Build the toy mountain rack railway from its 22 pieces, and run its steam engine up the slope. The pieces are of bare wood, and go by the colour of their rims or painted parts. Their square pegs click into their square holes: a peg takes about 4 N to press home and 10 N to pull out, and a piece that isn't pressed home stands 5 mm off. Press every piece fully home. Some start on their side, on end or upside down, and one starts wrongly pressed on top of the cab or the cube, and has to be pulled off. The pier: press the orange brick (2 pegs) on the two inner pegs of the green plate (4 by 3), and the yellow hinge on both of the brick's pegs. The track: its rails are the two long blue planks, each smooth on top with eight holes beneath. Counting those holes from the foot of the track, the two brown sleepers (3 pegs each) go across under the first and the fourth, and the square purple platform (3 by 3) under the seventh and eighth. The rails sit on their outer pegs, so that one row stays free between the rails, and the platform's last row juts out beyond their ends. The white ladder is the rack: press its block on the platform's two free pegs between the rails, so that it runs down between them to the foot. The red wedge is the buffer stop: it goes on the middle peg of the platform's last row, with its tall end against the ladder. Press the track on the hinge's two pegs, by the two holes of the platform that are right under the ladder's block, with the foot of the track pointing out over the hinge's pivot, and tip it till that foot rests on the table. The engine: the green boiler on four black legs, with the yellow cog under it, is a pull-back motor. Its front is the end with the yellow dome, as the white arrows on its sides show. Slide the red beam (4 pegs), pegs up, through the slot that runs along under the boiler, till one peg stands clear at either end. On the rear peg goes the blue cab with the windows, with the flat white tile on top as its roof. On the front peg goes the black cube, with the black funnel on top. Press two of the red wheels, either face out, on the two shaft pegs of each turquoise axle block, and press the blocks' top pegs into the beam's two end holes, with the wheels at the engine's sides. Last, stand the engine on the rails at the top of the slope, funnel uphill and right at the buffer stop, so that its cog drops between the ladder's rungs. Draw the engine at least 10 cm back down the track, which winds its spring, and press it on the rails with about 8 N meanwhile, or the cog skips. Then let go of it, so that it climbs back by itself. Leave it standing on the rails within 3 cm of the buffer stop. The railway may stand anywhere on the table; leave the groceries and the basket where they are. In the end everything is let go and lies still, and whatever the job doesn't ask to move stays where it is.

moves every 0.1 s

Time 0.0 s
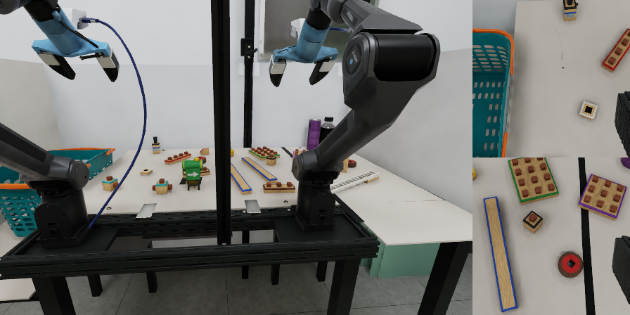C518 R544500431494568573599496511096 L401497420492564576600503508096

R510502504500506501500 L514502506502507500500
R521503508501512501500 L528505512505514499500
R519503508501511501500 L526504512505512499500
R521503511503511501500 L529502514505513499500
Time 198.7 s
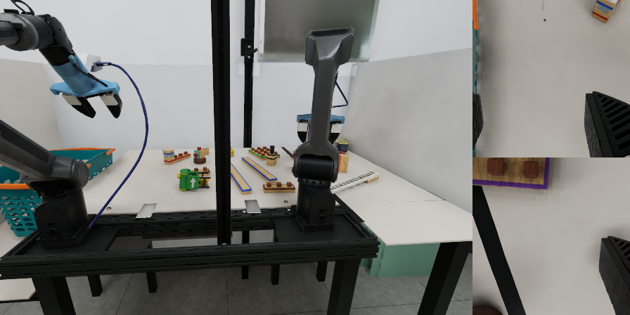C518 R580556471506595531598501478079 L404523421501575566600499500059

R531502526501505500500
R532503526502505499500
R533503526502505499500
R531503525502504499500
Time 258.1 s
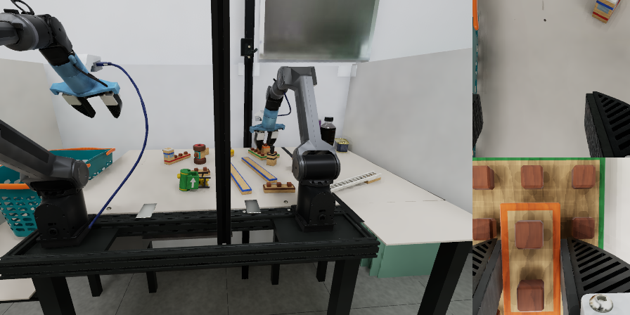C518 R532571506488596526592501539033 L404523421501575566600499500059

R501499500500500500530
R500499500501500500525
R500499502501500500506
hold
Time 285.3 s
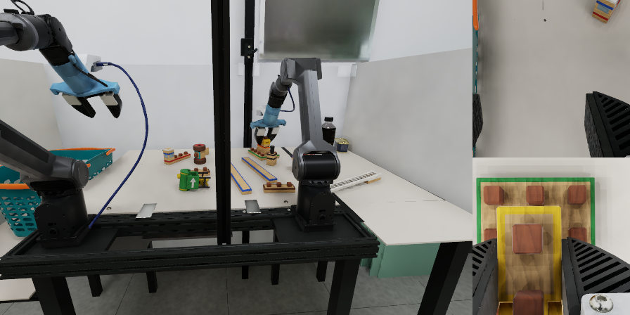C518 R531565506483591538592501540031 L404523421501575566600499500059

R504524489490500502490
R502522489488500499490
R499522489488500495490
R499522487493500494490
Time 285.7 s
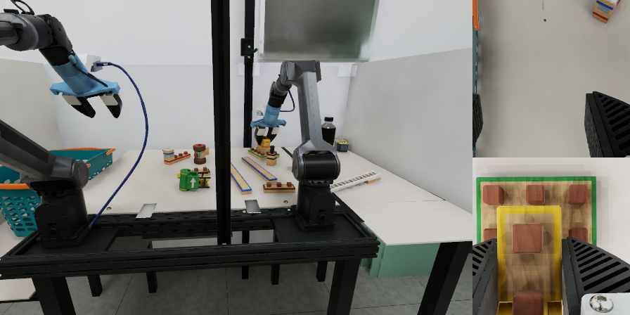C518 R531565507483592534592502540031 L404523421501575566600499500059

R501522486497501494490
R503523487497501498490
R504522489495500500490
R504522488493500500490
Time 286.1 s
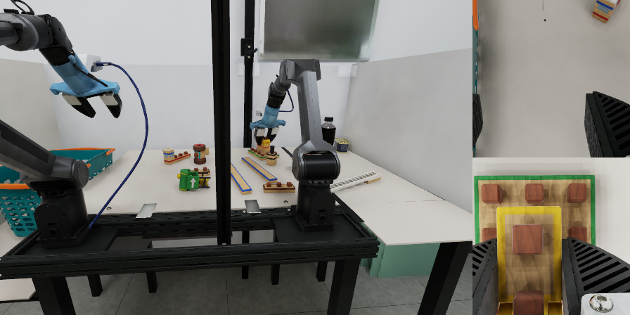C518 R531566506484592536592500539031 L404523421501575566600499500059

R503522488493499500490
R501507495498500500490
R499492501502500500490
R499494500
R499496500
R500496500
R500496500
R500496500
R499496500
R500497500
R500497500
R501497500
R501497500
R501497500
R500498500
R500498500
R500498500
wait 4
R500499500500500501530
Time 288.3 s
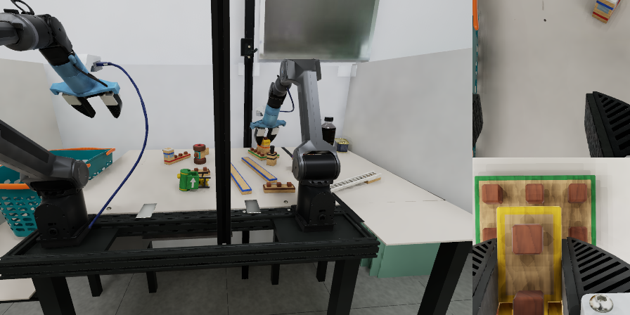C518 R531566506484592536592501539033 L404523421501575566600499500059

R500499500500500501530
R500499500500500500525
R499501500500500500506
R500503500
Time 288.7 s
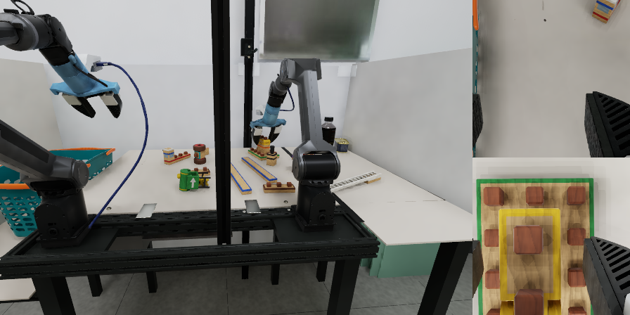C518 R531564506484592537592501539059 L404523421501575566600499500059

R500502500
R500502500
R500502500
R500502500
hold
R500502500
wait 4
R500490500
R500478500
R512468491501505500500
R523461483502510500500
R532466476502514500500
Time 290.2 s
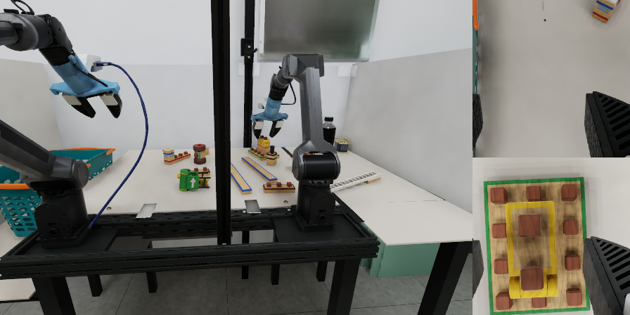C518 R534556504485591539594501534059 L404523421501575566600499500059

R538476472501516500500
R539485471499516500500
R538488471500515500500
R538488472501515500500
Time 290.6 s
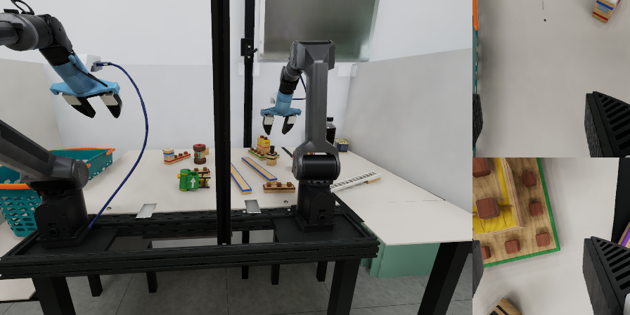C518 R544551495490591540598502520059 L404523421501575566600499500059

R538488472501515500500
R538489472502515500500
R537490472502516500500
R537490471502516499500
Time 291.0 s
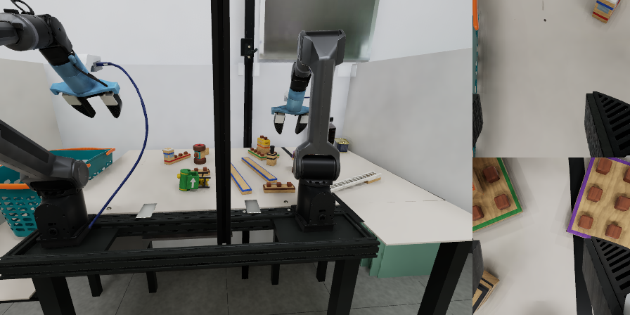C518 R556548484497591541600503501059 L404523421501575566600499500059

R536491470502516499500
R536492470502515499500
R536494469502516500500
R535495469502516500500
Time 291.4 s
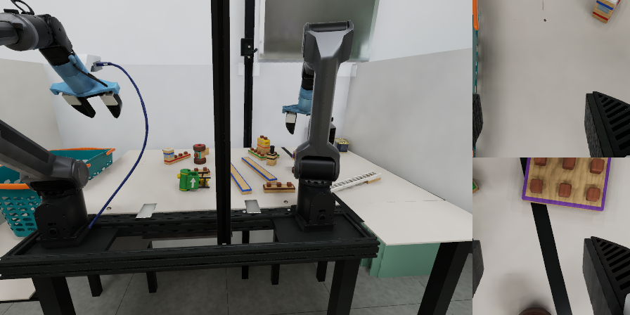C518 R567547474504591542599503483059 L404523421501575566600499500059

R535496468502517499500
R533496469502516499500
R533497468502516499500
R533498468502517499500
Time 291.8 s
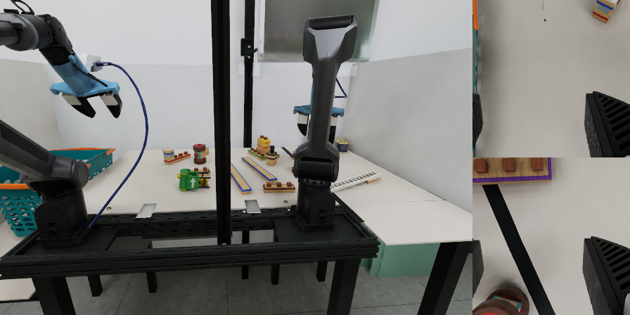C518 R577546463512590541594503466059 L404523421501575566600499500059

R530498470502516499500
R530500470501516499500
R531502468501517499500
R527502472501516499500
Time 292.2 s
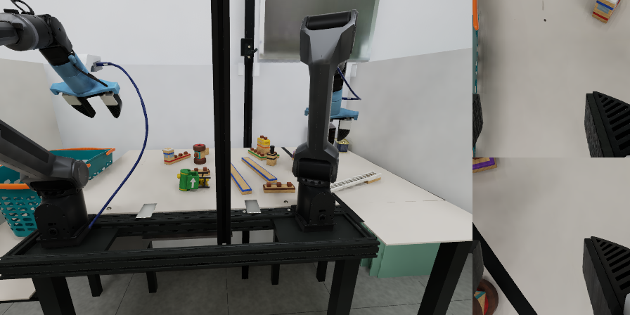C518 R584547454518590539587504451059 L404523421501575566600499500059

R527504471501516500500
R528505469501518500500
R524505473500515500500
R523508472499516500500
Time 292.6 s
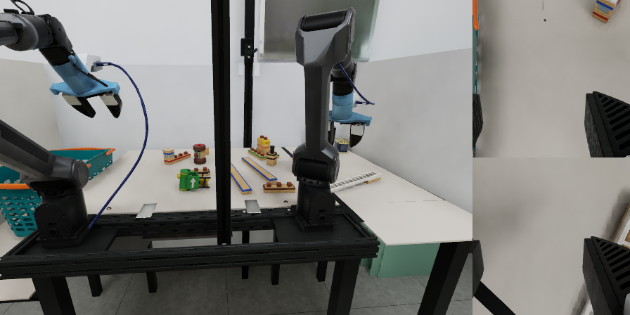C518 R592549445524591535576504435059 L404523421501575566600499500059

R525511470499517501500
R522510475499515501500
R520514475498515502500
R519518477497515502500
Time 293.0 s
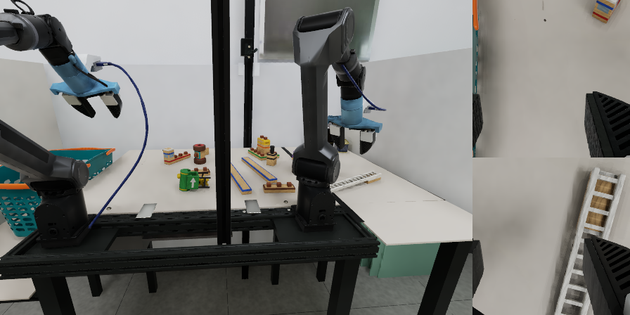C518 R599554436528592528562505422059 L404523421501575566600499500059

R518520478496514503500
R514521483495511503500
R510519487495507503500
R507518490496505503500
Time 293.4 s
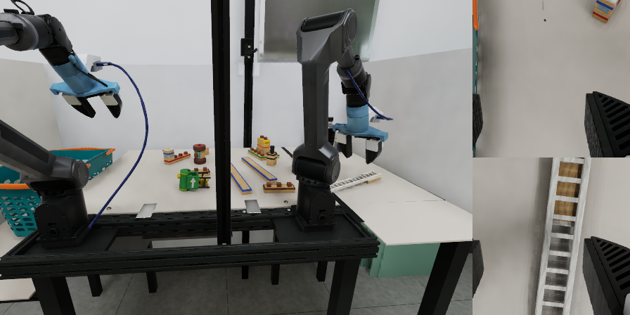C518 R602560431527594520553503415059 L404523421501575566600499500059

R506515492496504503500
R505513493496503503500
R505511494497503502500
R505509494497503501500
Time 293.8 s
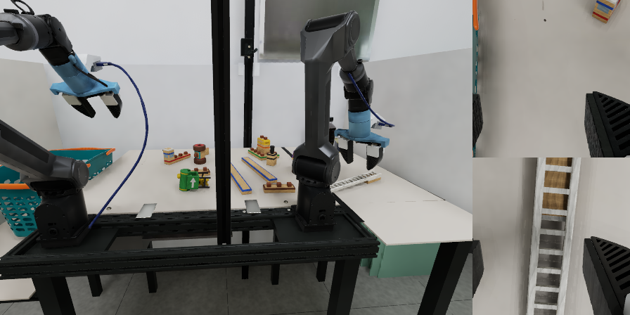C518 R603564429524596516550502413059 L404523421501575566600499500059

R506508495498503501500
R506508495498502501500
R505506496498502501500
R504503497
